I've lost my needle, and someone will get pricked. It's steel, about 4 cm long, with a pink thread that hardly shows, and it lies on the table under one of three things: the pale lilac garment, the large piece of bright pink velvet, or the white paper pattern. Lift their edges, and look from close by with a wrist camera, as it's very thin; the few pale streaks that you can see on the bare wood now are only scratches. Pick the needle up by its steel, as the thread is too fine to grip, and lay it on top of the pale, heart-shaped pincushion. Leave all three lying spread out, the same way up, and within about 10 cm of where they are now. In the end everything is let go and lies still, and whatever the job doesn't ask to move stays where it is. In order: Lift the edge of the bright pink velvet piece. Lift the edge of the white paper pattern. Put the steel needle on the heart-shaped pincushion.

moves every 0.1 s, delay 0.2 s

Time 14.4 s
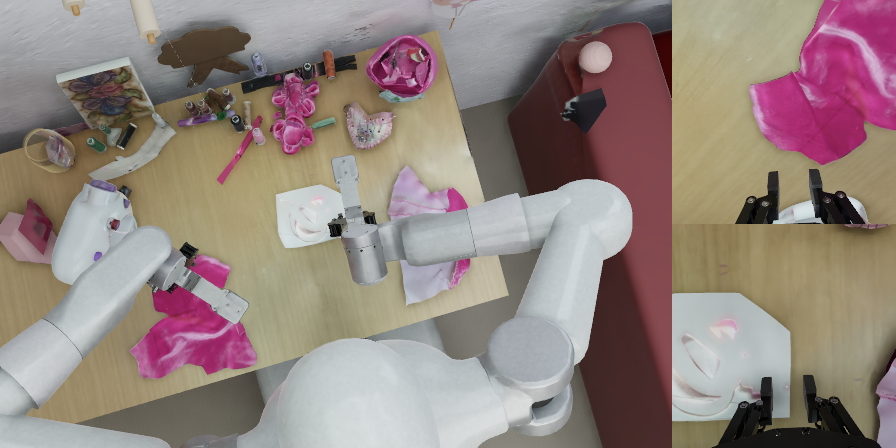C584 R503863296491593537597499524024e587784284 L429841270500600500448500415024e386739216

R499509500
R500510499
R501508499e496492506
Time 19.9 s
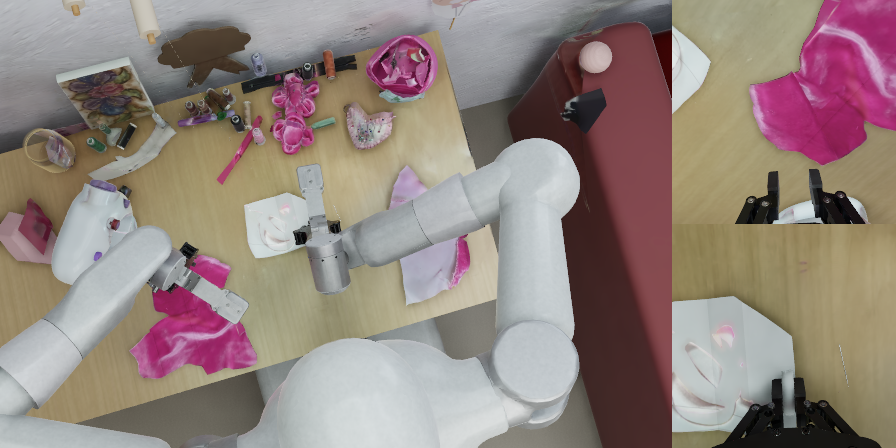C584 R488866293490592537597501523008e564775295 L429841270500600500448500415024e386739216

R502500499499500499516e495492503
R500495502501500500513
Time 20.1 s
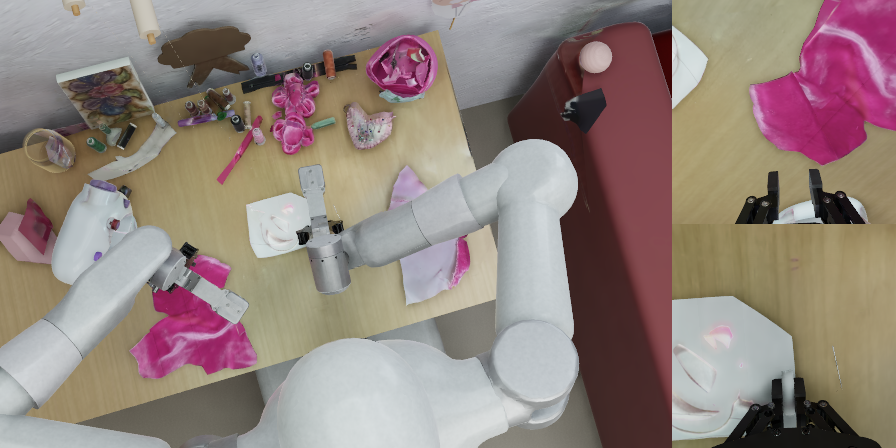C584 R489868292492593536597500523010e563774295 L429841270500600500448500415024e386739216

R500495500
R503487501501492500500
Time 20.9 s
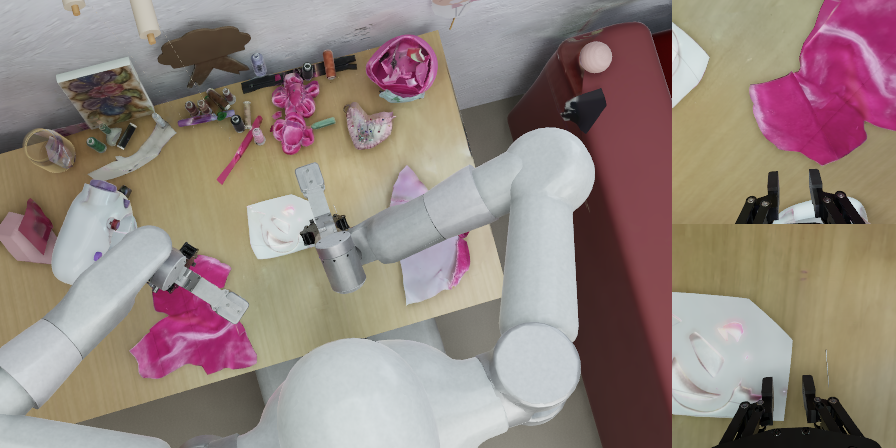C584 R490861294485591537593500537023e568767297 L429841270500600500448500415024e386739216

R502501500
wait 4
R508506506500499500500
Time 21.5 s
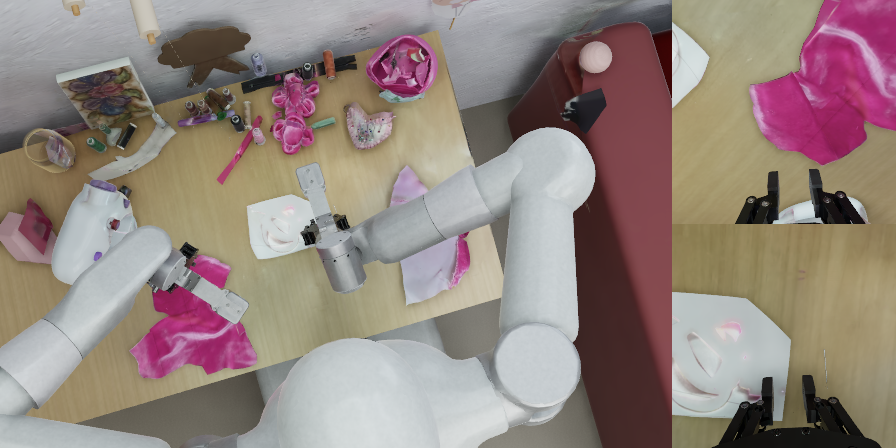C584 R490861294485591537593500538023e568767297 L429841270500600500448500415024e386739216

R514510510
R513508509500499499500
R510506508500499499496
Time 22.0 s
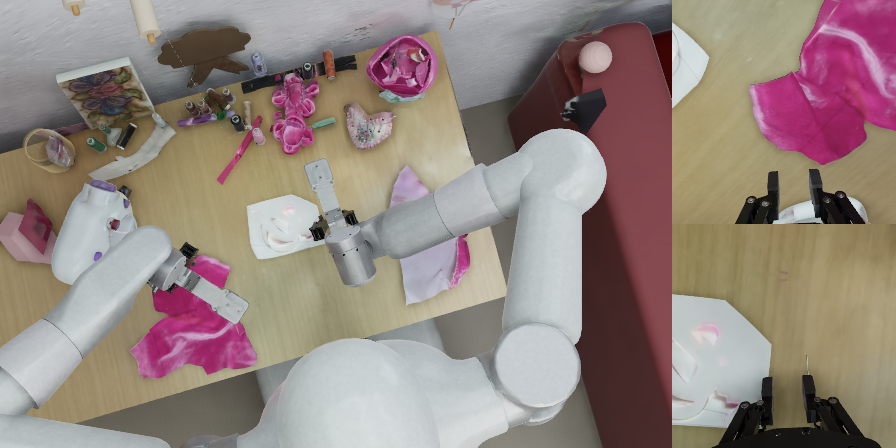C584 R495864297485592537592500539021e572767297 L429841270500600500448500415024e386739216

R508505507
R506503505
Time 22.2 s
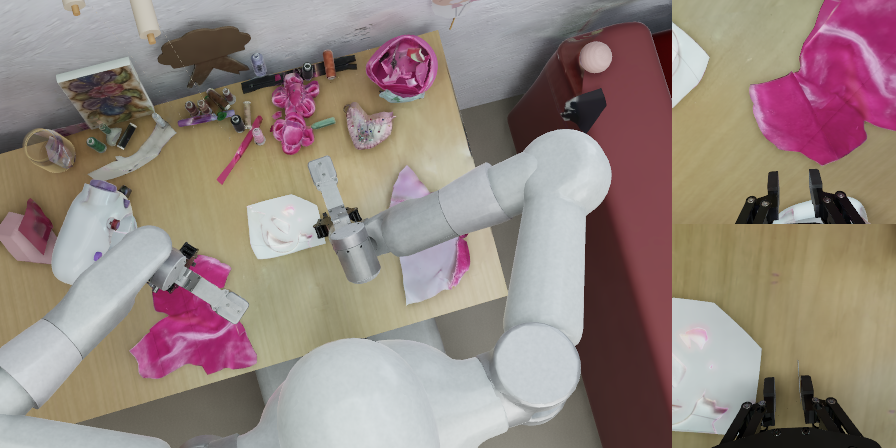C584 R497866298484591537592499540020e574766296 L429841270500600500448500415024e386739216

R502504503500500500495
R500506502500500500495
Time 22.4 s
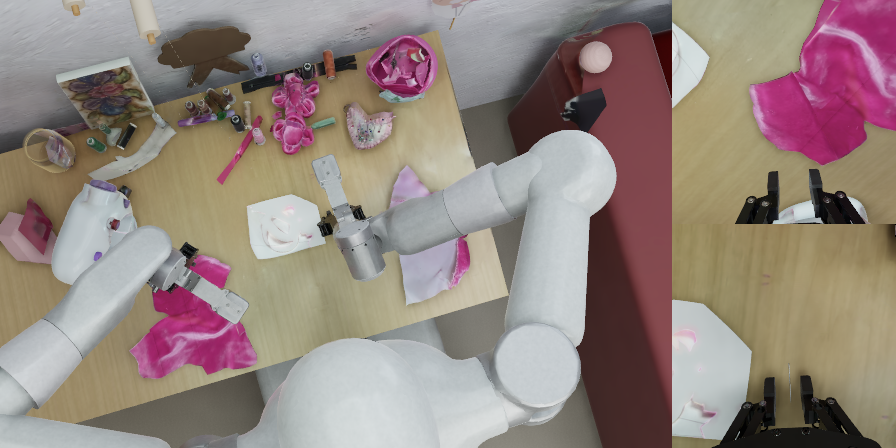C584 R498866299484591537592499540019e575766296 L429841270500600500448500415024e386739216

R500508500
R499507498
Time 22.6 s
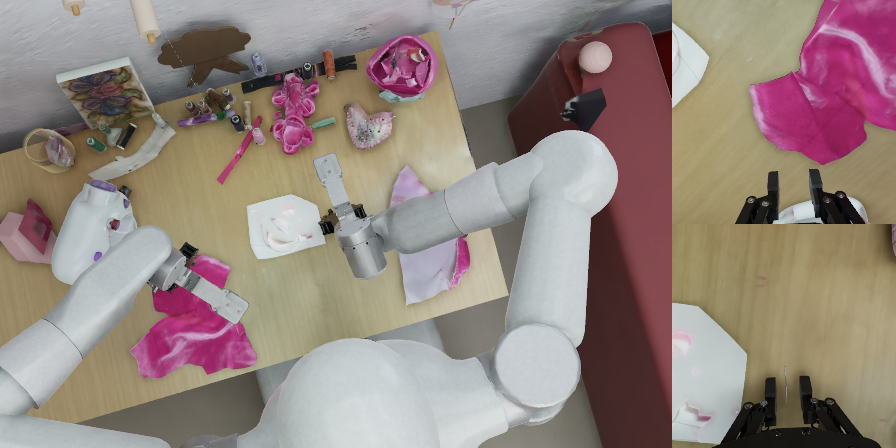C584 R498867300484591538592499540015e575767296 L429841270500600500448500415024e386739216

R499505499e495498501
R499503499e496497502
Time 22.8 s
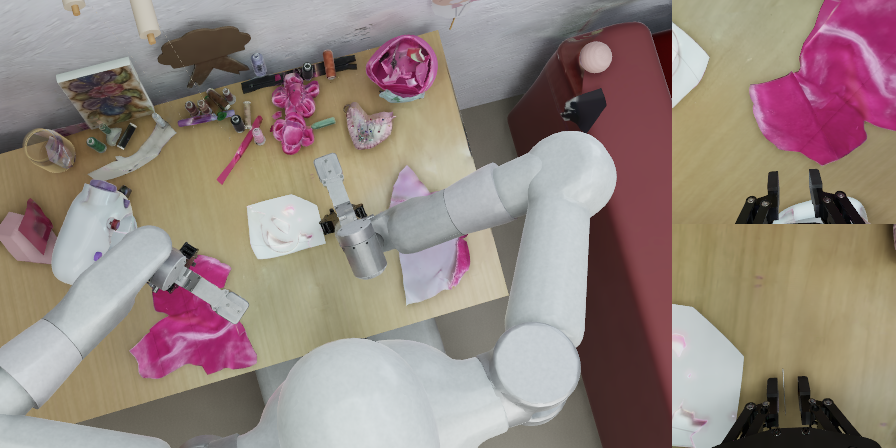C584 R498868300485591538592499540015e574767296 L429841270500600500448500415024e386739216

R499503499
R500503498
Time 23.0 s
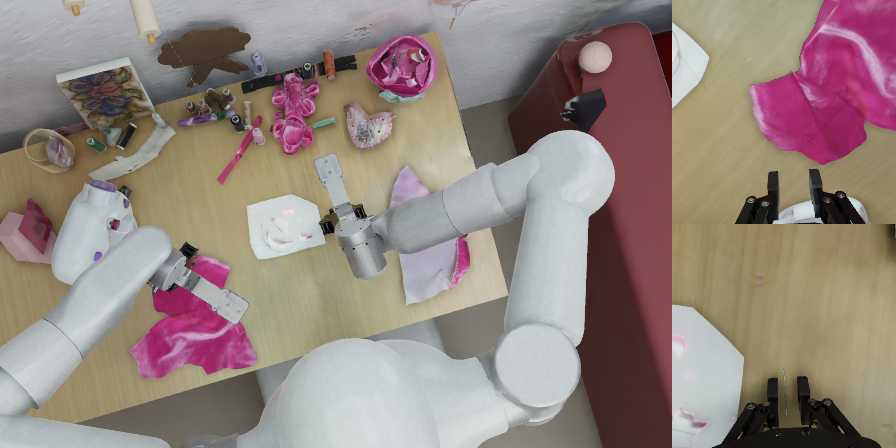C584 R498868300484591538592499540014e574767296 L429841270500600500448500415024e386739216

R500503498
R500503498
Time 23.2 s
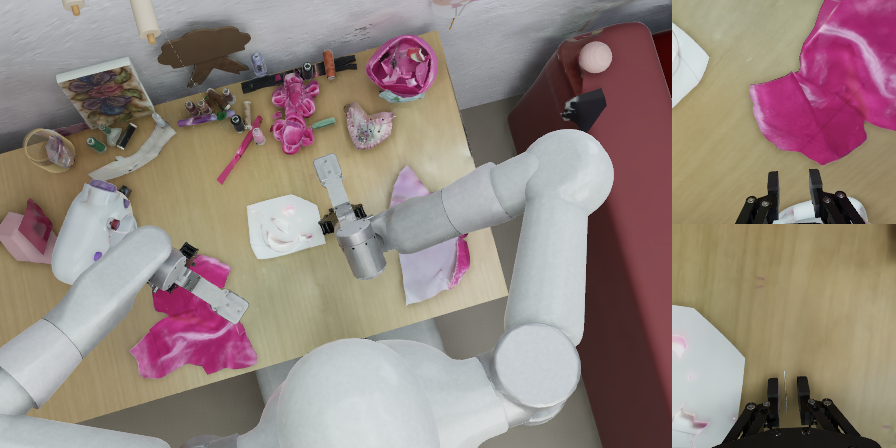C584 R498868300484591538592499540014e574766297 L429841270500600500448500415024e386739216

R500503498
R500503498
R500503498
R500503498
R500503498
R500503498
R500503498
R500503498
R500503498499499500495
R500502499499499500495
R500503499499500500494
R500503499
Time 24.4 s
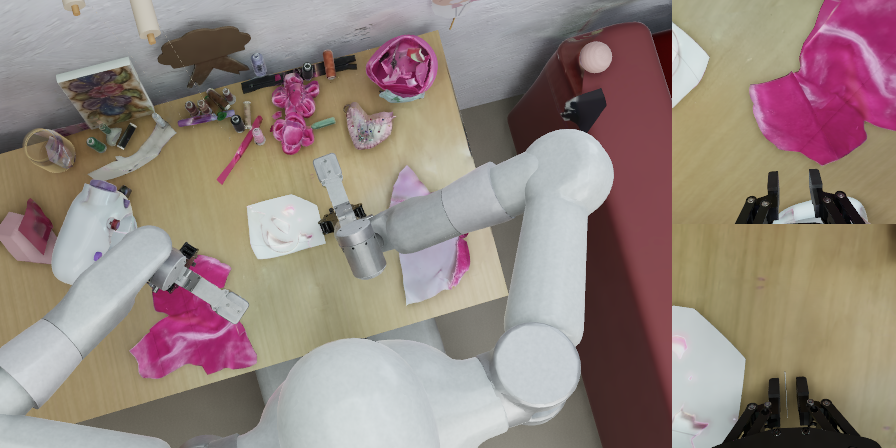C584 R498869300484591538591499541010e574766297 L429841270500600500448500415024e386739216

R500504498500500500492
R499504498500499500495
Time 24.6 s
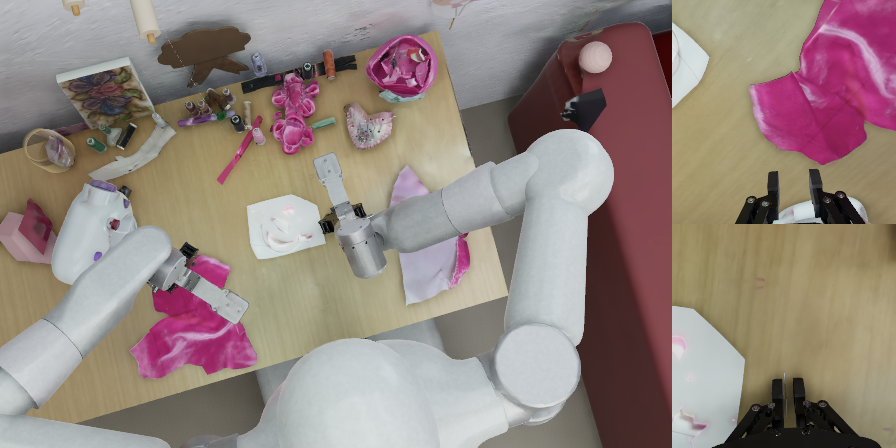C584 R498869300484591538592499540002e574767297 L429841270500600500448500415024e386739216

R499502498
R500502498
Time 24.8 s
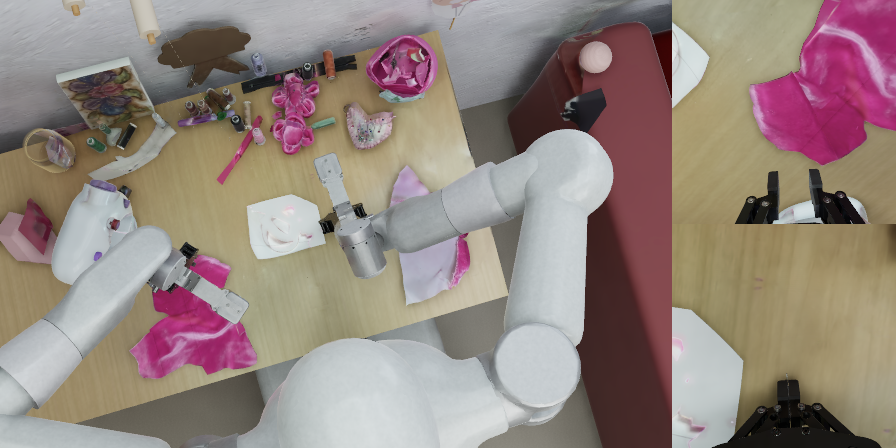C584 R498869300484591538592499540000e573767297 L429841270500600500448500415024e386739216

R501496498
R502490499
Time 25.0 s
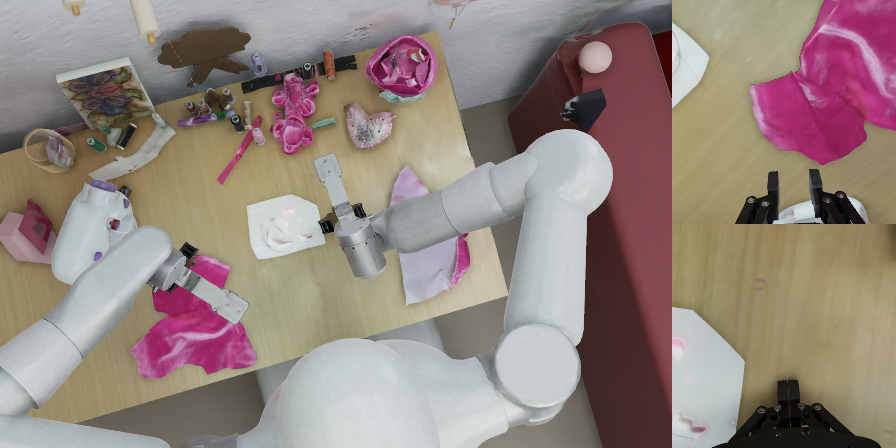C584 R497869300484591538592499540000e573767297 L429841270500600500448500415024e386739216

R509473504500492500500
R514459509500484501500
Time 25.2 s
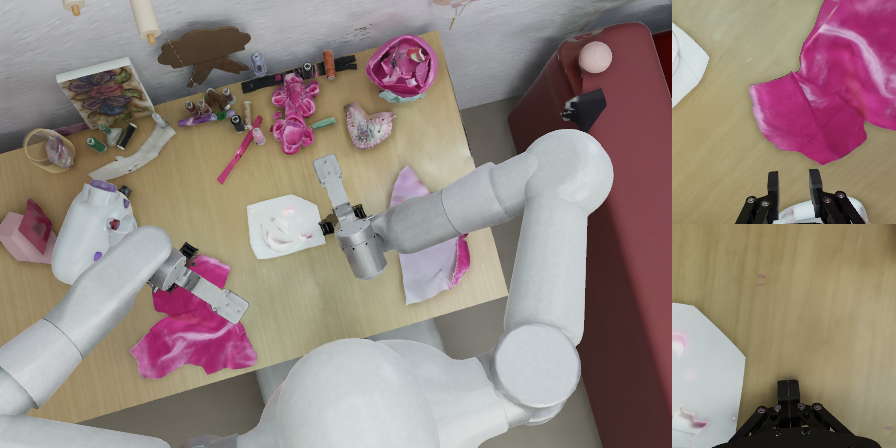C584 R498868299484592537591499541000e575765297 L429841270500600500448500415024e386739216

R510470512501490501500
R504487510
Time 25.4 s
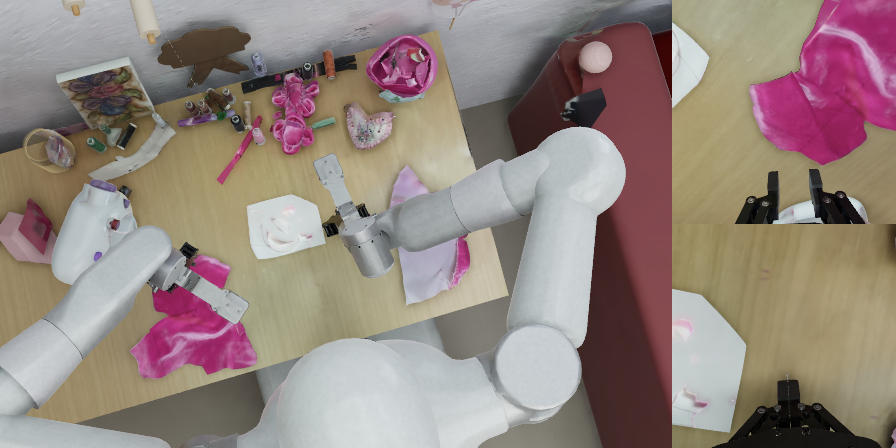C584 R501861299479592533585500552000e580760296 L429841270500600500448500415024e386739216

R500498502
hold
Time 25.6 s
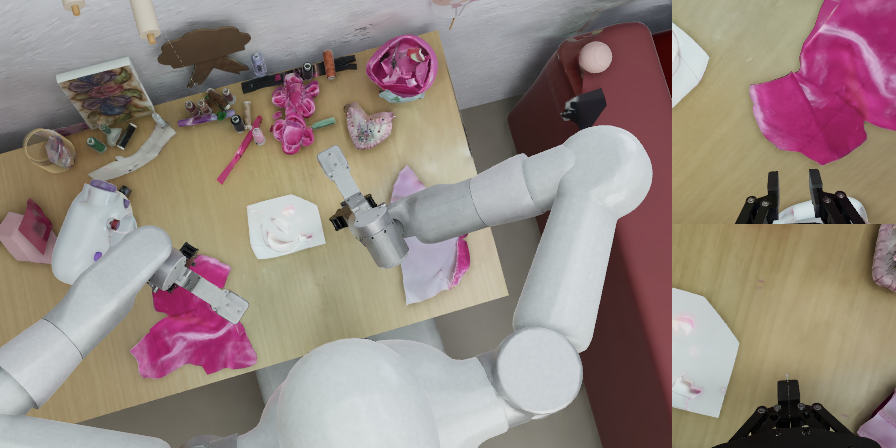C584 R502858301479591534585500553000e583756296 L429841270500600500448500415024e386739216

hold
hold
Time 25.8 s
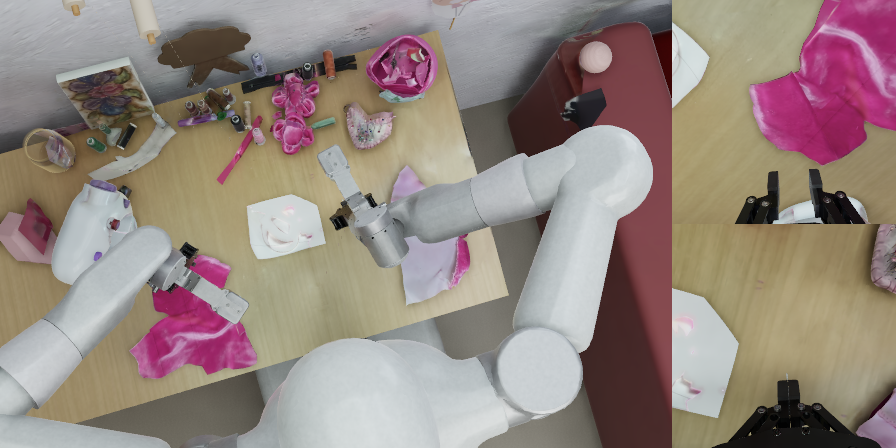C584 R502858301479591534585500553000e583756296 L429841270500600500448500415024e386739216

R500499505500492499500
R501498509499483499500
R504497516499481498500
R505497517499482498500
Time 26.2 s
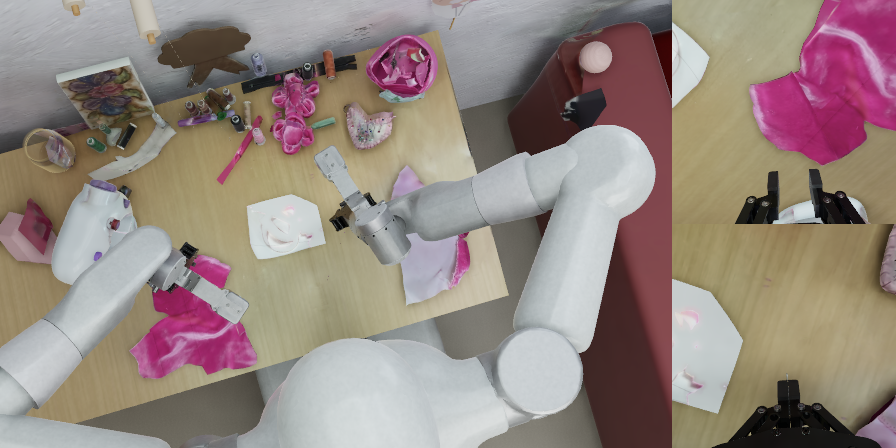C584 R501858302475592530577500564000e584754296 L429841270500600500448500415024e386739216

R504496517499482499500
R504497516499482498500e509492497
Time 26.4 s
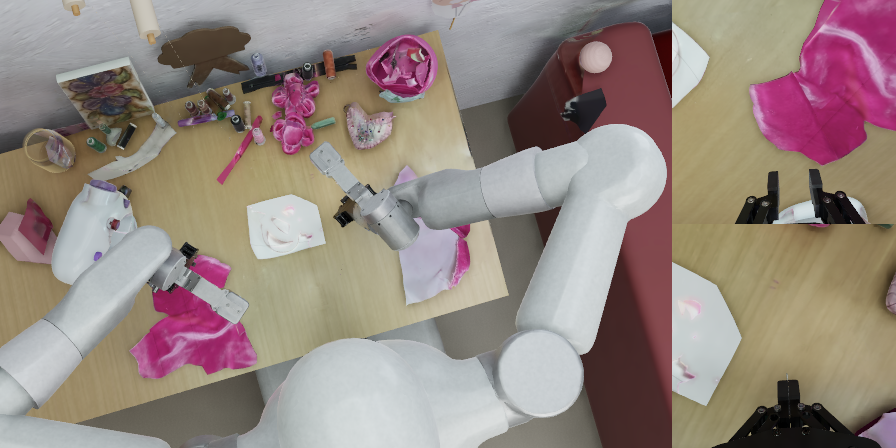C584 R502858304472593524567500575000e586750295 L429841270500600500448500415024e386739216

R504497517500481498500e507495497
R503497515499482499500
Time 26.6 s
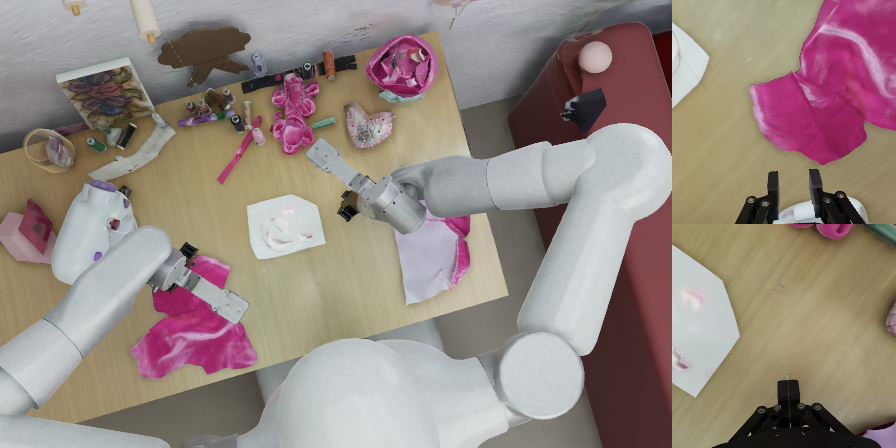C584 R503857307470594519555500583000e588748295 L429841270500600500448500415024e386739216

R504498515499482498500
R504497515499481498500
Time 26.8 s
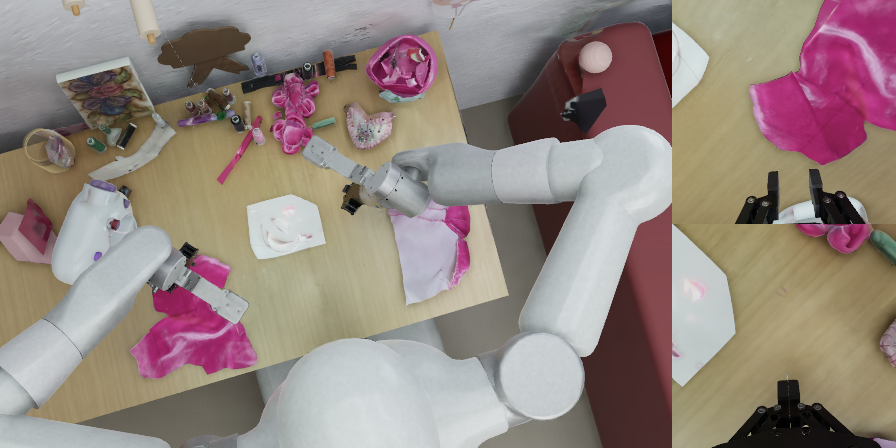C584 R503857309468594512539501592000e588746295 L429841270500600500448500415024e386739216

R503497514499481498500
R503497515499481498500e495498502
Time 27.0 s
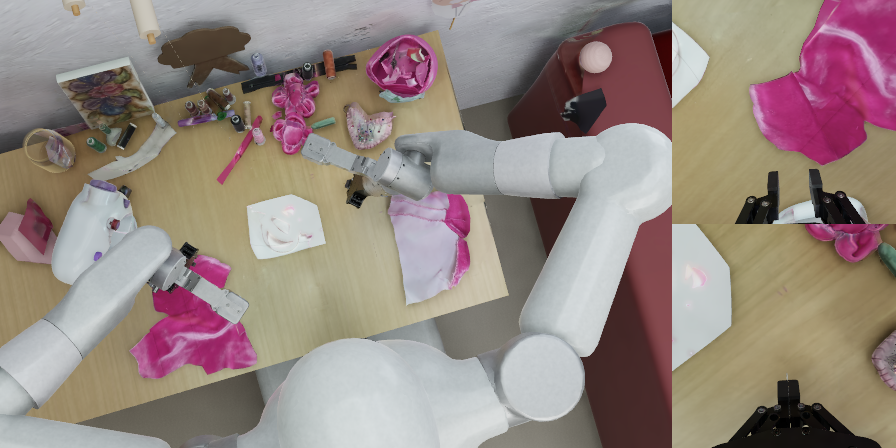C584 R504857311468594507529502596000e588745295 L429841270500600500448500415024e386739216

R502498515499481498500e494501502
R502499513498482499500
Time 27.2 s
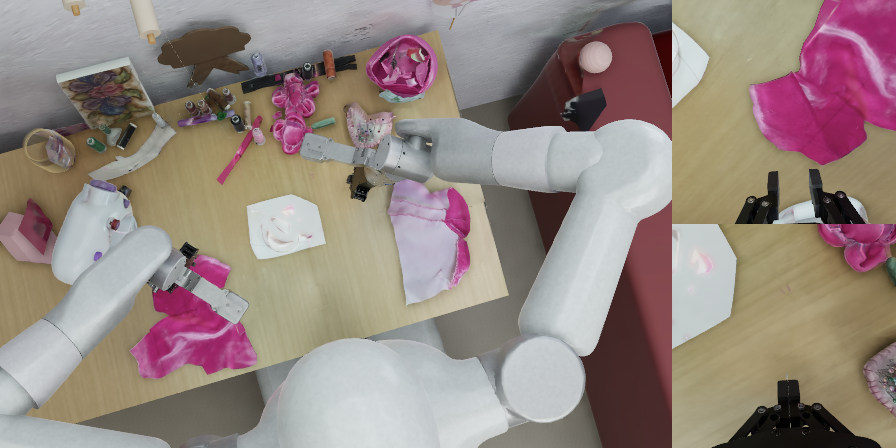C584 R505856314469595502514502599000e587743295 L429841270500600500448500415024e386739216

R502499512499481499500
R502498514499480498500
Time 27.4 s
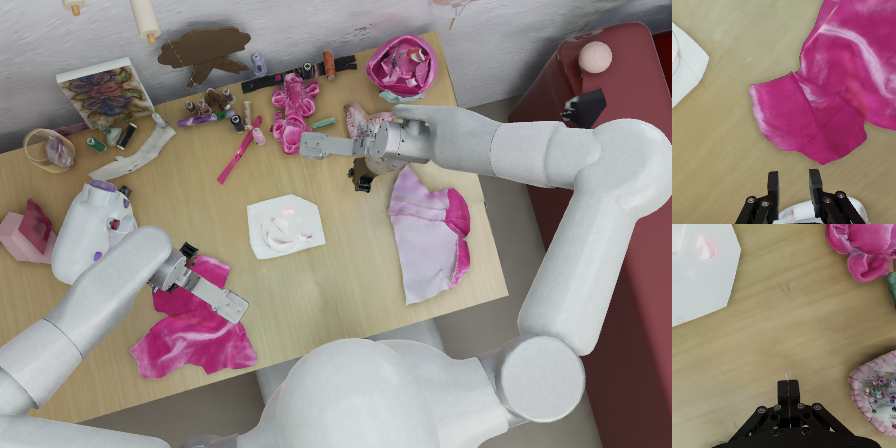C584 R506856316470595495497505600000e584743296 L429841270500600500448500415024e386739216

R501498514499480498500e486503504
R501498515500481498500e488507504
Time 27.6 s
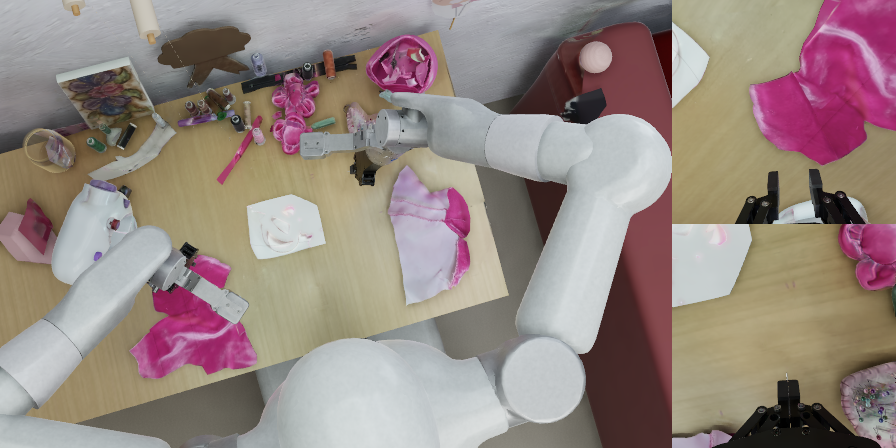C584 R506856318472595490486506599000e582742297 L429841270500600500448500415024e386739216

R500500511498482499500
R501499511498480499500
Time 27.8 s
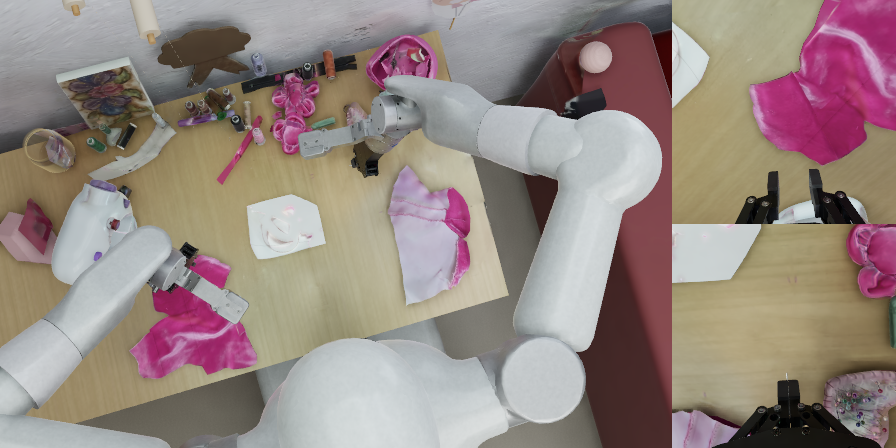C584 R507855322475596485469507595000e578743298 L429841270500600500448500415024e386739216

R502499512499480498500
R502500512499481498500e483512503
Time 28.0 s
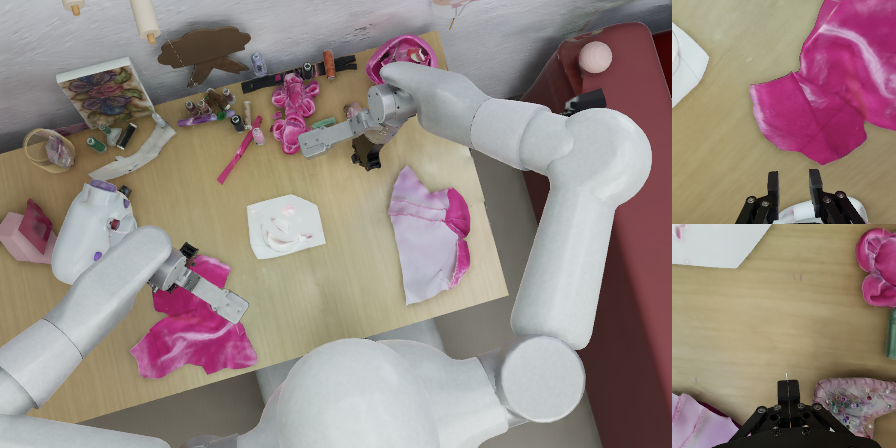C584 R507854323478596481458508590000e575743299 L429841270500600500448500415024e386739216

R501500511498480498500e483515503
R500502509497481499500
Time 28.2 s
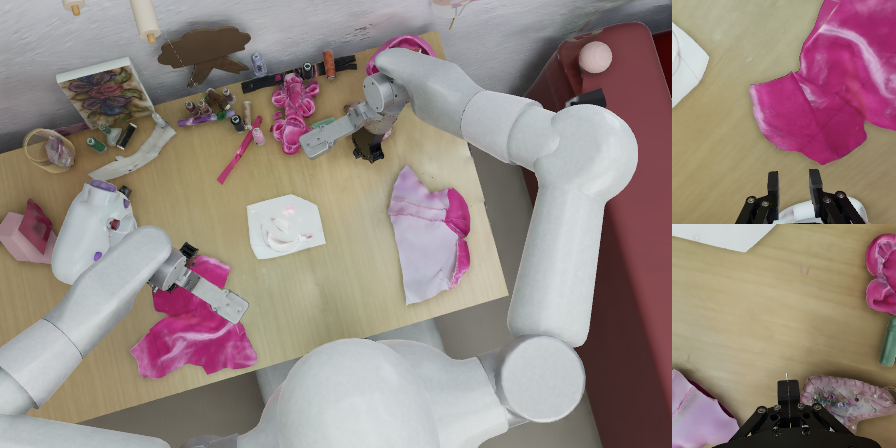C584 R509854326484596476442510581000e571745300 L429841270500600500448500415024e386739216

R499503509498481499500
R500504509499480499500
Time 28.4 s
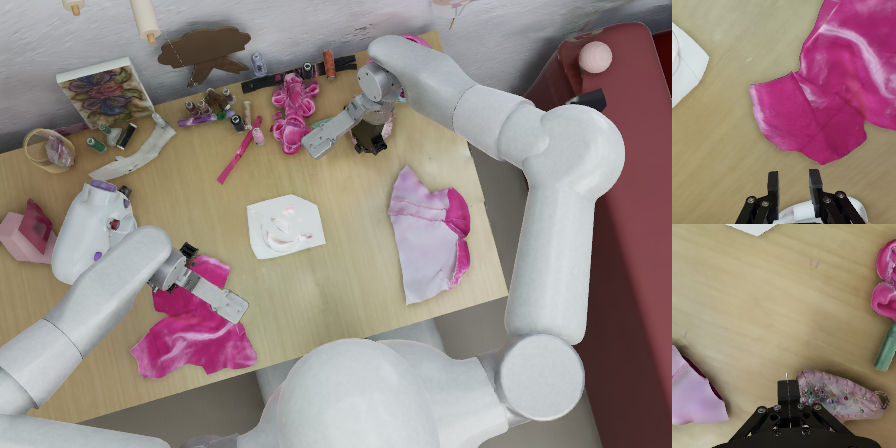C584 R509854328487595473434512574000e568747300 L429841270500600500448500415024e386739216

R501510509499484499500
R500514508500490499500
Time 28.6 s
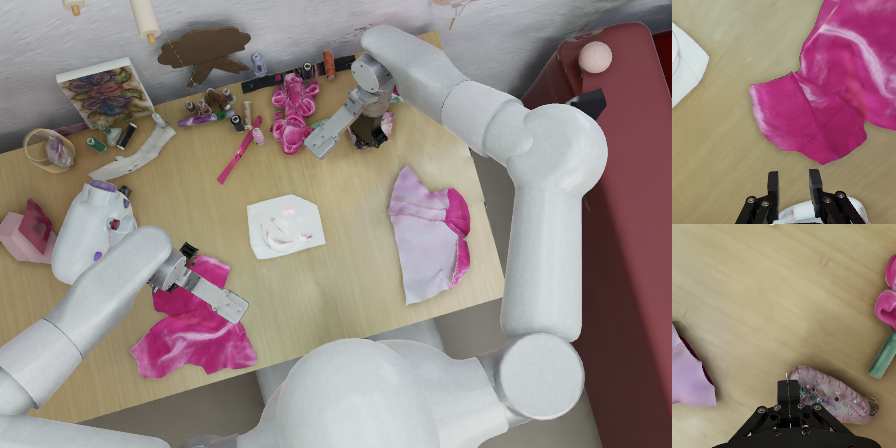C584 R509854331492595470423513562000e562750300 L429841270500600500448500415024e386739216

R501515506500493499500
R500512504499493500500
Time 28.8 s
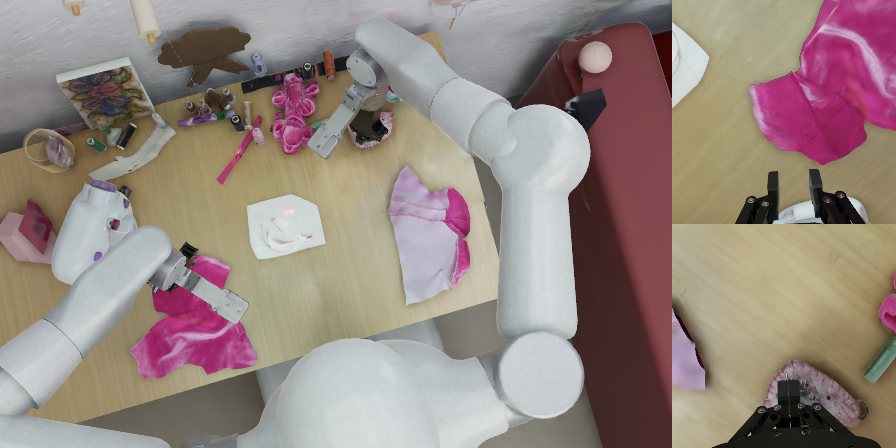C584 R510856332494595470420513558000e559752300 L429841270500600500448500415024e386739216

R500510503500495500500
R500509502500496500500
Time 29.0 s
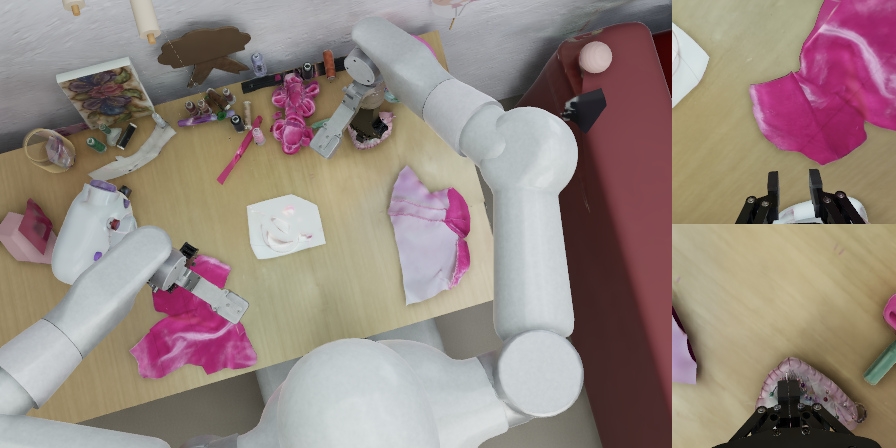C584 R510859333496595470416513553000e556755300 L429841270500600500448500415024e386739216

R500506502500496500500
R500507501
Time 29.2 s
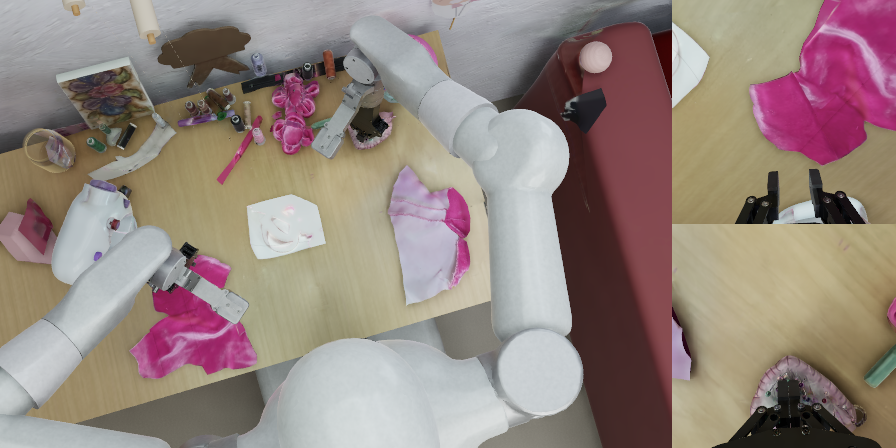C584 R510860334497595470415513551000e555756300 L429841270500600500448500415024e386739216

R499508499
R499508498
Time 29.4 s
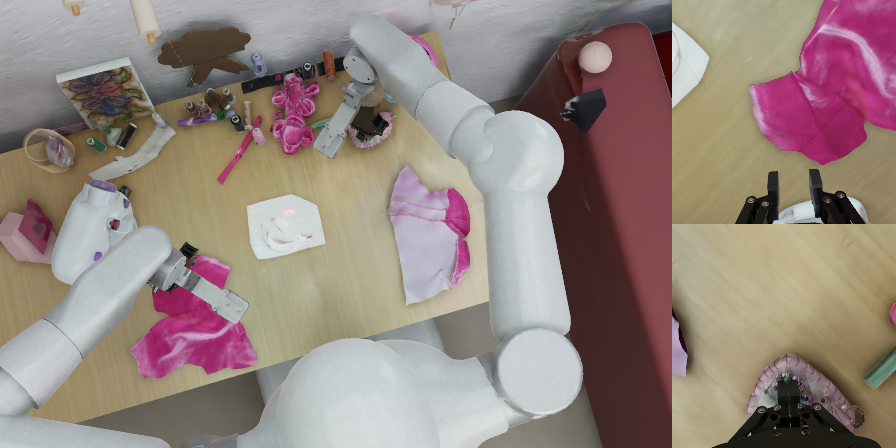C584 R510861335497595470414513550000e554758299 L429841270500600500448500415024e386739216

R499505499
R499502499
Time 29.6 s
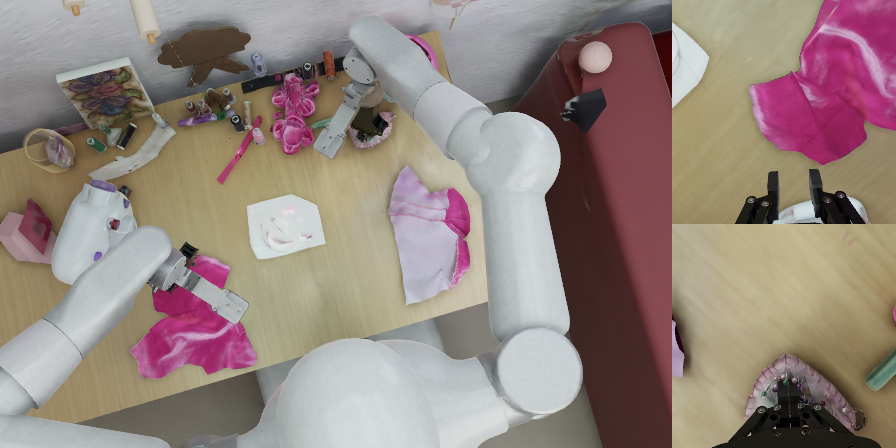C584 R510862334497595470414513550000e553759299 L429841270500600500448500415024e386739216

hold
hold
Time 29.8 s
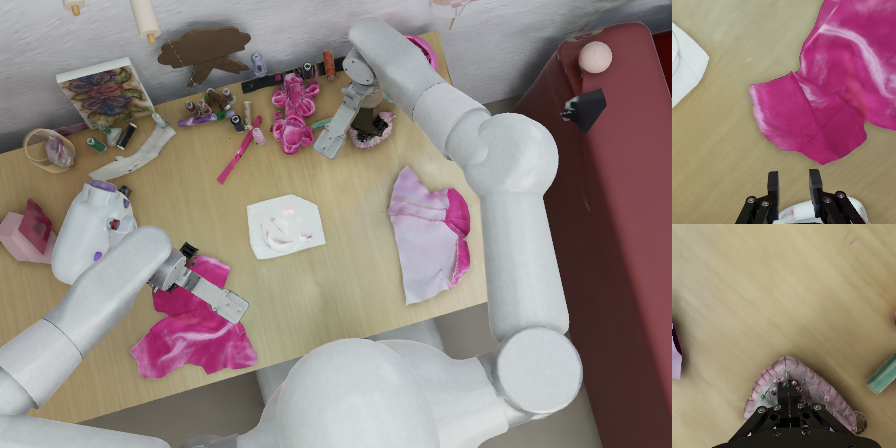C584 R510863334497595470414513550000e553759299 L429841270500600500448500415024e386739216

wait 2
R499500500500500500514
R499499500500500500512
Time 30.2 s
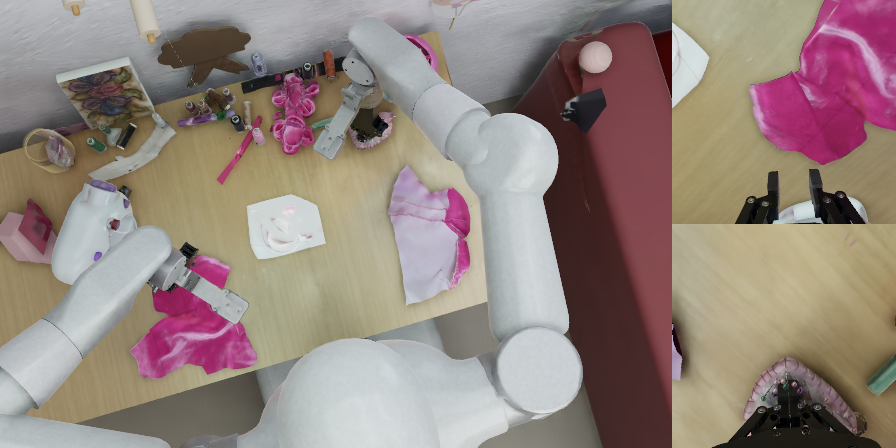C584 R510863334497595470414513550000e553759299 L429841270500600500448500415024e386739216

R500491500500500500518
R500483500500500500509
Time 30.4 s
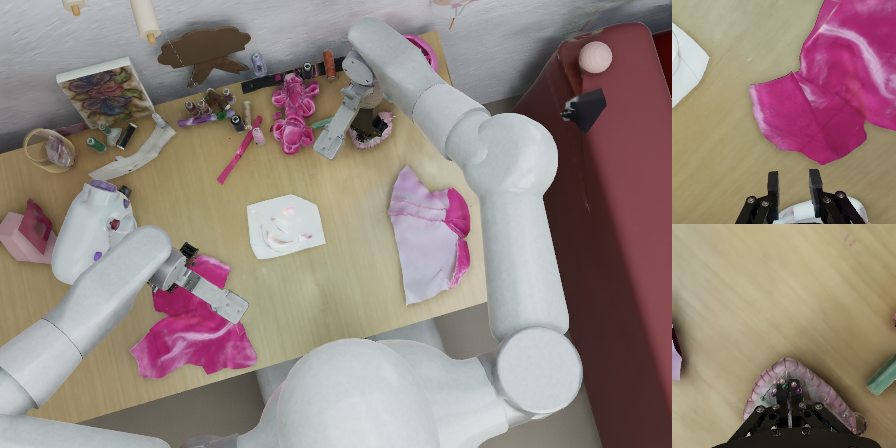C584 R510862334498595470414514550012e553759299 L429841270500600500448500415024e386739216

R502465501500501500522
R503451500500501500517
